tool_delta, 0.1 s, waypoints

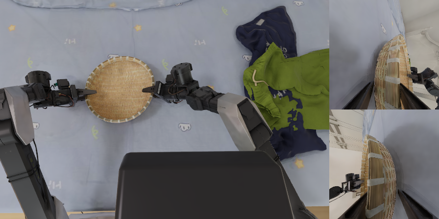R -64 701 281, -85 50 18, 50 87 -5, 48. L -288 701 276, 81 49 31, 50 -86 6, 43. Camera 750, 0 96 29, 100 0 0

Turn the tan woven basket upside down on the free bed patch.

R500499500500500500484 L499499500500500500485
